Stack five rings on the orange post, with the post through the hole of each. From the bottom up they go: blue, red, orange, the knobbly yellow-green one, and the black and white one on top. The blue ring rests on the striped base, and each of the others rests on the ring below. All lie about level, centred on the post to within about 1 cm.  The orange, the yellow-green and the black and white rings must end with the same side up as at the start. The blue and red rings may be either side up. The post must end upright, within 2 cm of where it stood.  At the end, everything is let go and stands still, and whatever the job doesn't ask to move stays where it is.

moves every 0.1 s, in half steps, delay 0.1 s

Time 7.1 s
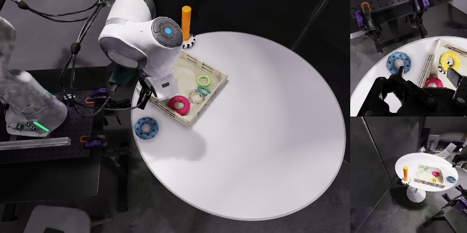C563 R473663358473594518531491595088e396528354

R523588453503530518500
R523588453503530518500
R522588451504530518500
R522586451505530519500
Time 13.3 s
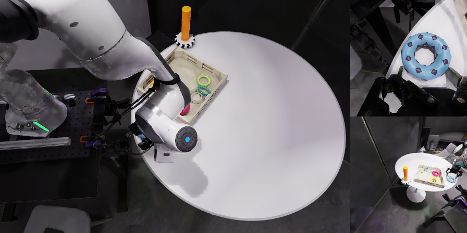C563 R474705341461584539572501569088e435553343

R493500511
R495500508
R496500508
R498500507501502497478
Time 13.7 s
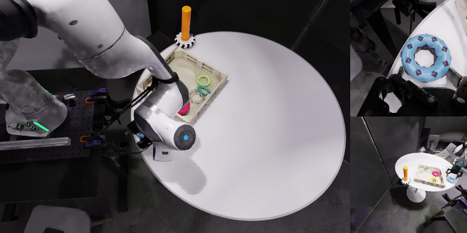C563 R472705342461584539572501569088e434552344

R500500506501502497478
R501500504501502497479
R501502504501502497480
R501502504500502500481
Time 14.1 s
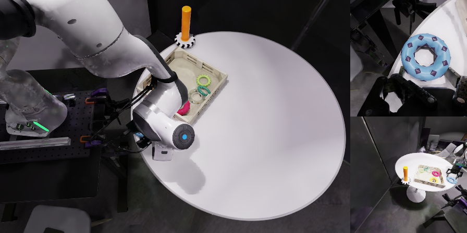C563 R472705342461584539572501569085e434552344

R501502504500502500481
hold
hold
hold
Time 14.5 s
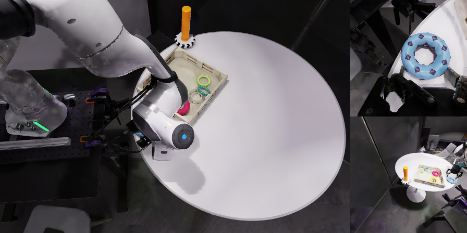C563 R472704342462584539572501569083e434551344

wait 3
R502482506
R504460511
R514430537
R521404561
R527388590
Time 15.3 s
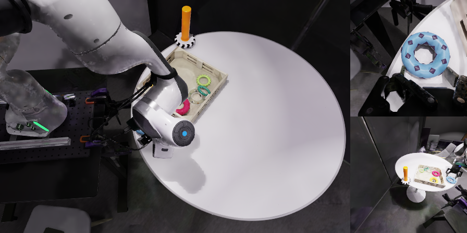C563 R474702345463584539573500569081e432549345

R530384608
R527398605
R521416597
R518430583
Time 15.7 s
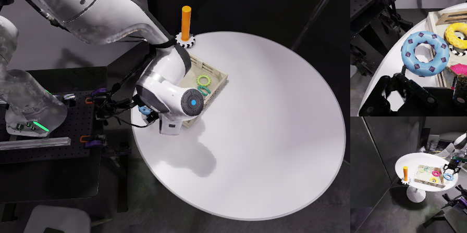C563 R480688360464585539572499569078e425543351

R519438578502502506490
R521440578502504506490
R526440580502502506490
R531440582502502506490
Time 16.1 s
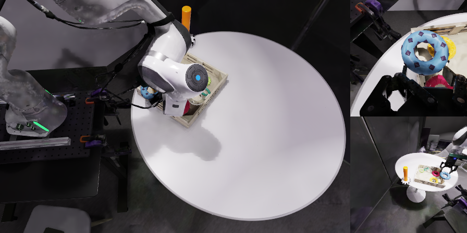C563 R483681373465585539573499568075e422540354

R533440584502502506490
R533440584502502506490
R533442584501502508490
R533444584501500508490
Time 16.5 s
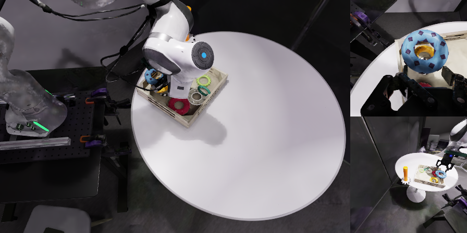C563 R487675386465585539573499568072e420539358

R535444583501500508490
R536446585500500506490
R536448585500502506490
R536452585501502508490
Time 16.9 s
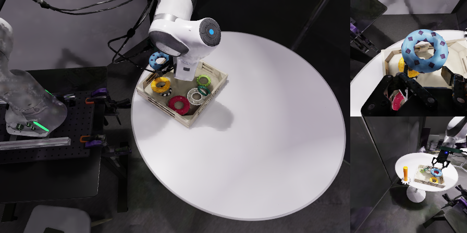C563 R492669398465585539574499568071e420539361

R536454585501500508490
R540458585501500508490
R542460585501500508490
R543464586501500508490
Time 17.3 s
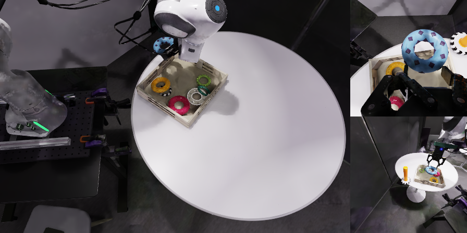C563 R496662411466585540574498567071e420540364

R543464586501500508490
R541466587501500508490
R543466586501500508490
R544468588499500509490
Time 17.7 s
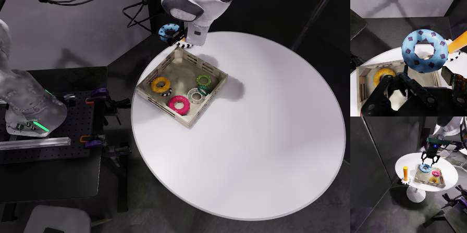C563 R501657424467585540574497567071e422542367

R544468588500500511490
R546472588499500509490
R546476588499498509490
R547478585497498510490
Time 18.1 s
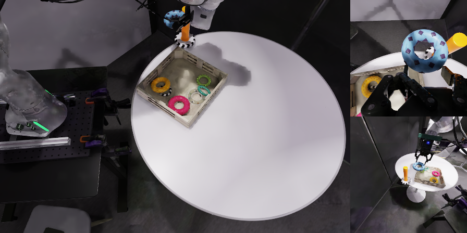C563 R506652438467585542575497566071e426546371

R546486583496498508490
R545492575496498508490
R540500562494496507490
R535504549494496507490
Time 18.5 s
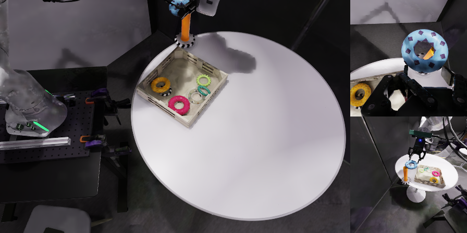C563 R511649452466584543576496565071e430551375

R528506528492496507490
R524510519491496505490
R519514512491496505490
R516516509491496505490
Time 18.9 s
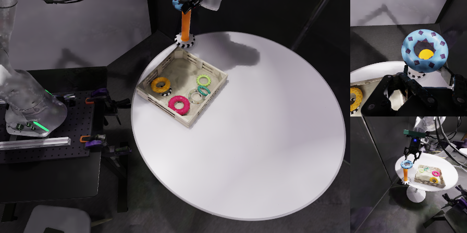C563 R514650459466583544576497565071e434557379

R513516506491496505490
R512516504491496505490
R512516504491496504490
R510514505491496504490
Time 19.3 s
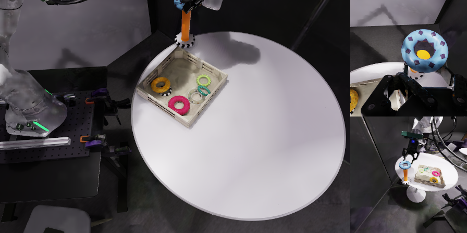C563 R516651462466583544576497565071e436560380

R509512501491496504490
R507510497491496504490
R505508492491496504490
R504506488491496504490
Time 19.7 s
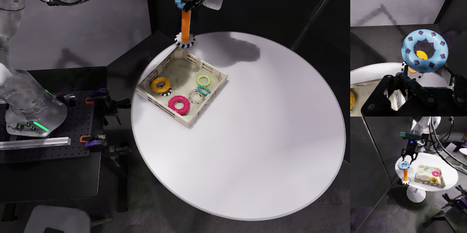C563 R516652464466583544576496565071e437562381

R503506486491496504490
R503504486491496504490
R503504490493496505490
R504502494494498502490
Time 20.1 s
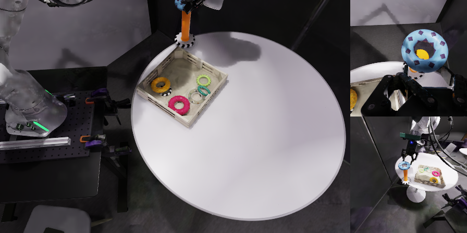C563 R516653463464583542575499566071e437563381

R505500496
R504498499
hold
hold
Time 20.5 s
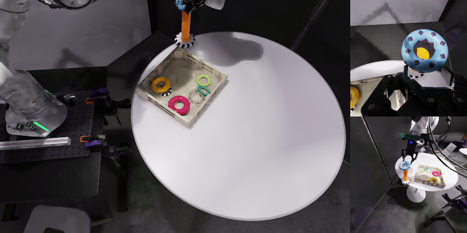C563 R517653462463584540575501566071e438565382

hold
hold
hold
hold
